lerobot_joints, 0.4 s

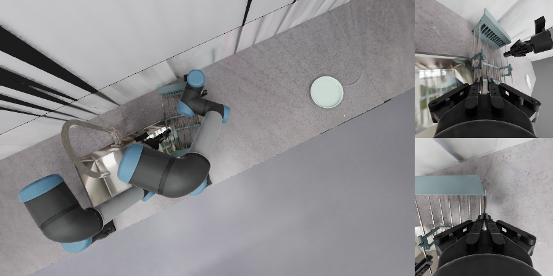R joints -225 -83 127 -132 -86 -31, 409 -491 304, 3 7 -100, -24 -97 -8, 5. L joints -259 -57 127 -211 -79 -72, 300 -269 313, 34 -71 -62, -17 -70 70, 16. Camera 83 -416 1422, 8 -3 -100, -43 -90 -1
{"right_j1.pos": -224.7, "right_j2.pos": -83.1, "right_j3.pos": 127.0, "right_j4.pos": -131.9, "right_j5.pos": -85.9, "right_j6.pos": -30.8, "right_grip.pos": 6, "left_j1.pos": -258.8, "left_j2.pos": -56.8, "left_j3.pos": 126.9, "left_j4.pos": -210.7, "left_j5.pos": -78.6, "left_j6.pos": -71.8, "left_grip.pos": 19}

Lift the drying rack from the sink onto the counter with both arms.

{"right_j1.pos": -224.8, "right_j2.pos": -82.9, "right_j3.pos": 127.1, "right_j4.pos": -131.8, "right_j5.pos": -85.7, "right_j6.pos": -31.0, "right_grip.pos": 0, "left_j1.pos": -258.4, "left_j2.pos": -57.3, "left_j3.pos": 127.1, "left_j4.pos": -210.0, "left_j5.pos": -79.2, "left_j6.pos": -71.3, "left_grip.pos": 20}
